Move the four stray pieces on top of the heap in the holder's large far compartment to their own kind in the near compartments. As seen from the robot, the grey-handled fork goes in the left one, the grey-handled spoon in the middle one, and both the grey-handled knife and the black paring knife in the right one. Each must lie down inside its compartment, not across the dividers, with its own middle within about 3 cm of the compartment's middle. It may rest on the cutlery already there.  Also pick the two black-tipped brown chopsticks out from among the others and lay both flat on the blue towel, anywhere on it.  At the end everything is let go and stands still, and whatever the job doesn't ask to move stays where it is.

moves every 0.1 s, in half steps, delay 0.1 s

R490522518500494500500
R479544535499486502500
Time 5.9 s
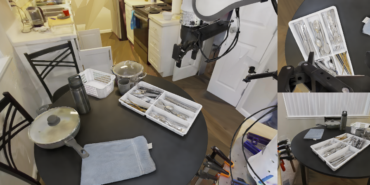C540 R551591402506600506418508443088e633506317

R469564553499480502500
R466576563498476501500
R467578569498474501500
R464576571498474501500
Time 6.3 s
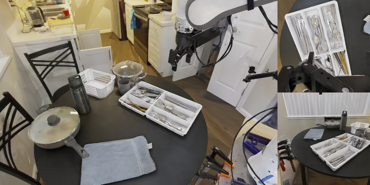C540 R546603409504600506425507434088e627506324

R462570572498474501500
R459566573499474502500
R457564573499472502500
R457566573499472504500
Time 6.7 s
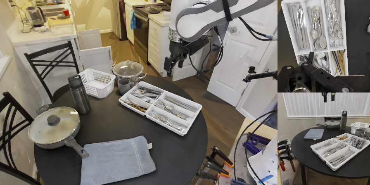C540 R542614418503600506434506425088e618507333

R457566575497474503500
R457566575497474503500
R456568577497474503460
R456568577497474503460
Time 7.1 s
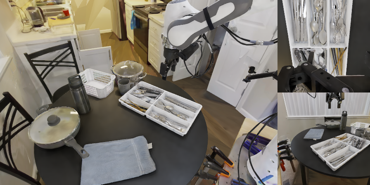C540 R537624427502600505444505418079e610510342

R456570577496474505460
R454570576496474505460
R453570578496474505460
R453570578499474504467
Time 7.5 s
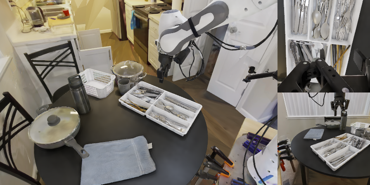C540 R533634434500600504453504412045e603515351

R452570577498474506477
R450570575498474506487
R450570575496474505500
R450570575496474505500
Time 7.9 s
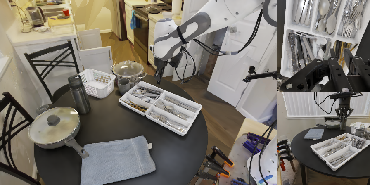C540 R528645443500600504464503407021e596523360

R448570576498474508500
R446572576498476508500
R446572576498476508500
R446574576498474508500
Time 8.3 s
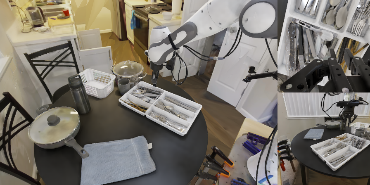C540 R523655452499600503475502403022e591533369

R446574576498474508500
R449576572498474508500
R450580568496476507500
R457570560496480505500
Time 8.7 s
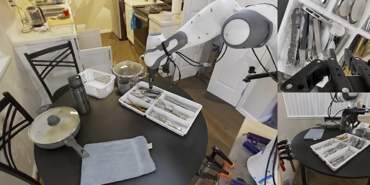C540 R518667460497600502487501401022e586544377

R462566551496486505500
R466558542497492503500
R471548535497494503500
R477530527
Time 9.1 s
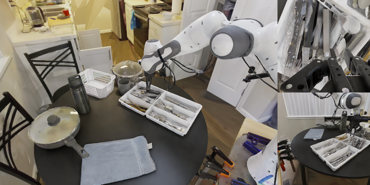C540 R514677466495600502491501400022e584555382

R480524523
R485518521
R487516517
R489516515
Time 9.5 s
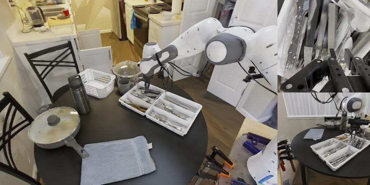C540 R512681468495600502491501400022e582561384

R490516514
R490516512
R490514512
R490514512
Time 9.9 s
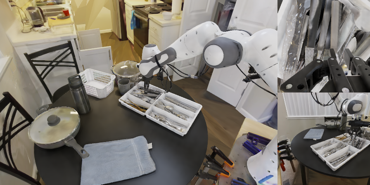C540 R511685469494600502491501400022e582565385

R493508510
R493502508
R496498507
R496494505
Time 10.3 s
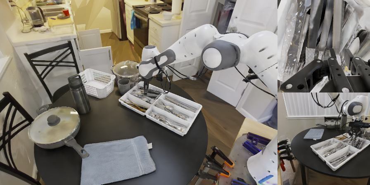C540 R511686470494600501491501400022e581567386

R497494503
R497494503
R499498504
hold
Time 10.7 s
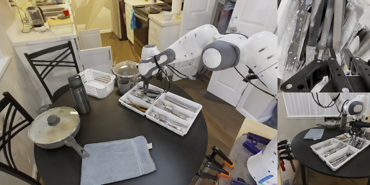C540 R510685470494600500492500400022e582567386

hold
hold
hold
hold
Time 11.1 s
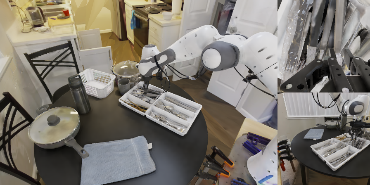C540 R510686470494600500493499400022e582568386

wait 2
R498510501501504498500
R495518503
R495520503501506498500
R496524501501506498500
R496524499501506498500
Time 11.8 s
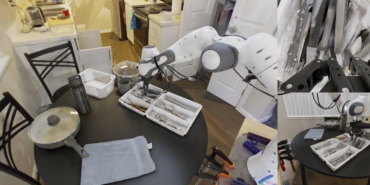C540 R510688470494600499493499400022e582570387

R498522499502506499500
R496516501502506499500
R496516501502506501500
R495516503502506501500
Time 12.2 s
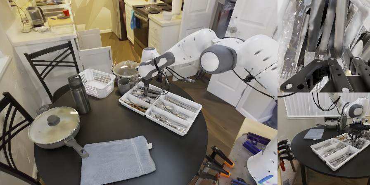C540 R511690470495600499493498400022e581572387

R495516503504506501500
R493512502504506501500
R493508504504506501500
R492504506504506501500
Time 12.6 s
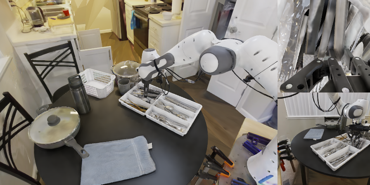C540 R511692469495600498493498400022e581573387

R492504506504506501500
R492504506504506501500
R493504504504504501500
R495504503504504501478
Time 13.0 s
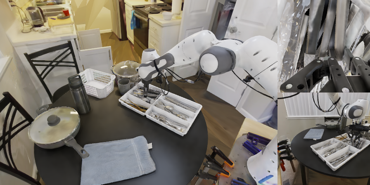C540 R510692470494600499491498400022e581573387

R498502501502502499478
R502502501502500499481
R504502501501500498485
R504502501501500498485
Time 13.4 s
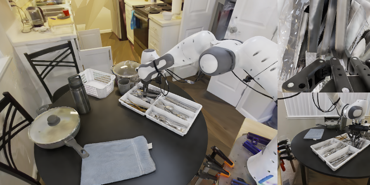C540 R510692470494600500490499400015e581573387

R504502501501500498485
R504502501
R504502501
R504502501
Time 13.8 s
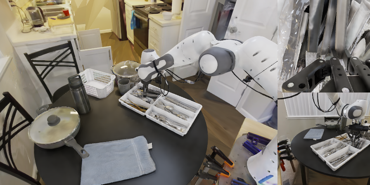C540 R510692470494600500490500400015e581573387

R504502501
R504502501
hold
hold
hold
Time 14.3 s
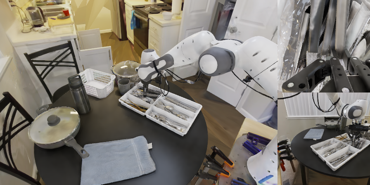C540 R510692470495600501490500400015e581573387

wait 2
R498494499500500508490
R496484501500500515490
R493476504501500523490
R489470503501498532490
R490456499501498532490
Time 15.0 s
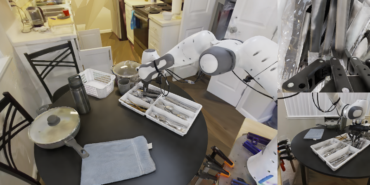C540 R509692471490600501489500401016e582572388

R487444500503496530490
R497412497504498522490
R507382490502500515490
R532390470499506510490
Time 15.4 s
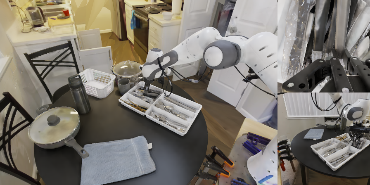C540 R510688474482598503487501401015e586566389

R559412451496510505490
R584442438496516501490
R574462441494514500490
R579470438494516498490
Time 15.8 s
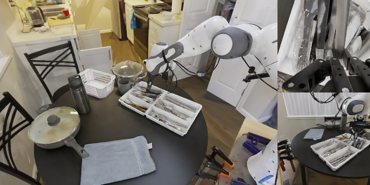C540 R518681471482598504481500402015e590556387

R583468439496518499490
R591466440497520497490
R575464445498516499490
R577462444498518499490
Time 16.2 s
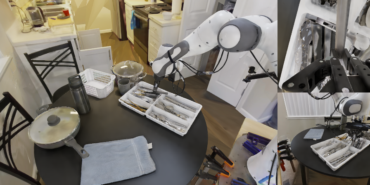C540 R531681466486599504472499404015e593548385

R580462443498520499490
R591464440496522499490
R573464447498516499490
R575464445498516499490
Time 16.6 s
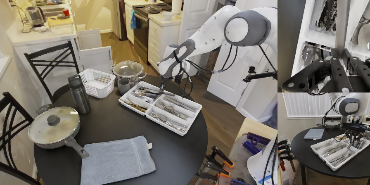C540 R543681462489599504463499407015e596542382

R577464444498518499490
R587466441499522498490
R570466448498516499490
R573466447498518499490
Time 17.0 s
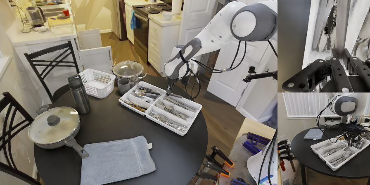C540 R553681459492600504456500410015e599538380

R575466445498518499490
R586466442498522499490
R570468448500516500490
R568482449500516500490
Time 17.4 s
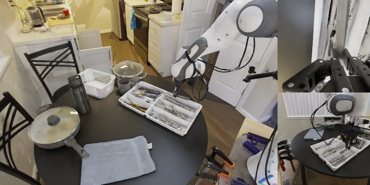C540 R564681455495600503448500414015e601534378

R566496449500518500490
R554500454500516500490
R537518461499510502490
R517526470501506504490
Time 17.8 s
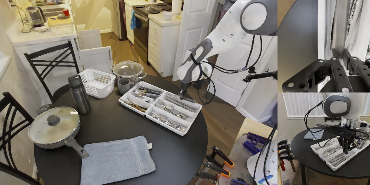C540 R574684450497600503442501418015e603533378

R504534478
R496526484
R491526487
R489520488
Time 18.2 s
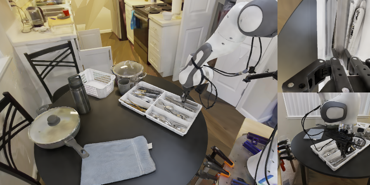C540 R576690449498600503441501419015e602535379

R486518492
R485516493
R484514497500500506490
R484506497500500506490
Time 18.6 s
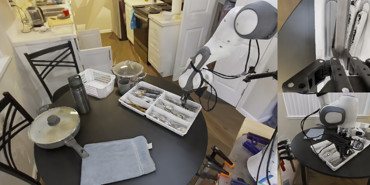C540 R576694448498600503441501419015e601537381

R484506499500500506490
R484506497500500506490
R485512495500500506490
R485510493500500506490
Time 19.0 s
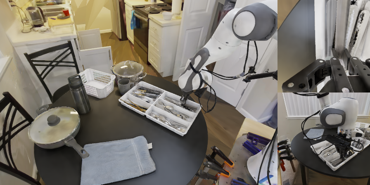C540 R576695449498600503441501419015e601539382

R487508494500500506490
R488506492498500506490
R488506492498500506490
R488506492498500506490
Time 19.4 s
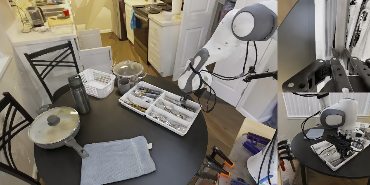C540 R575695449498600503441502419015e601539382

R488506492498500506490
R488506492498500506514
R488506490498500506509
R488504490498500506509
R488504490498500506500
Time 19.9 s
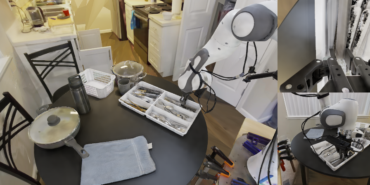C540 R575695449498600503441501419024e601539382

R490502491
R490502491
R490502491
R492502491
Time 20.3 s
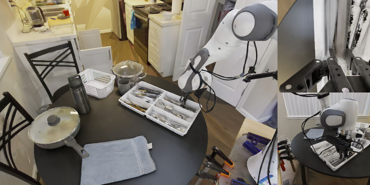C540 R575695449497600503441500420024e602539383

R492502491
R494502492
R496502493
R496502493
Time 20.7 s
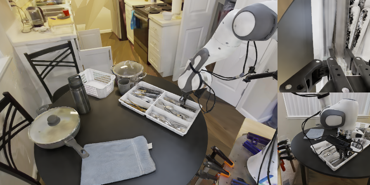C540 R574696448496600503440500420024e602539383

R496502493
R495502494
R495502494
R495502494
R497502495
R497502495
R497502495
R497464495
R497426495
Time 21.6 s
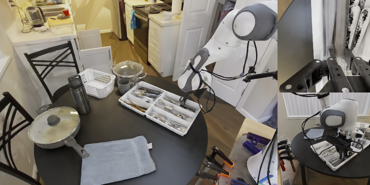C540 R574696448496600503441500420024e602539382

R477402506499494502500
R460382515500490500500
R441400524498486499500
R428426531499482498500
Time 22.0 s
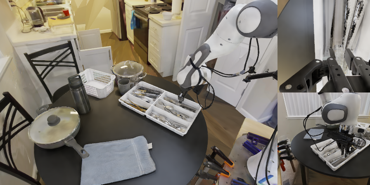C540 R569686452494600504442500418024e602536380

R423456535497480497500
R446476526497484495500
R446486534497484495500
R444492541500482494500
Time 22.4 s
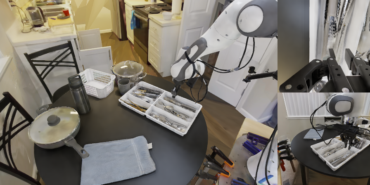C540 R557681456493600503449499414024e599537379

R431494550500480494500
R446492540500484494500
R441492543500482494500
R438492546498482493500
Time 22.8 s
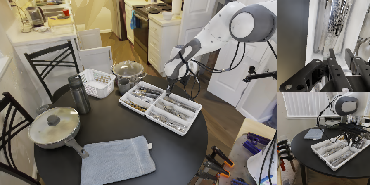C540 R548682461492600503454499411024e597541381

R427488553498480493500
R445488544500484494500
R442490547500482494500
R437490548500480494500
